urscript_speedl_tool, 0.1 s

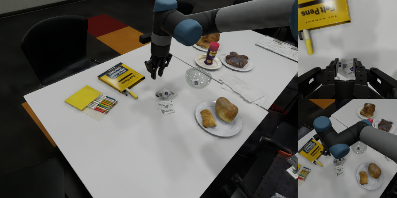R 73 515 672, 0 100 -1, 78 0 63, 30. Camera 608, 5 71 71, 100 -7 0

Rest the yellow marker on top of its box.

speedl(in_tool([0.036, -0.158, 0.062, 0.02, -0.03, -0.19]), a=5)
rq_move(164)
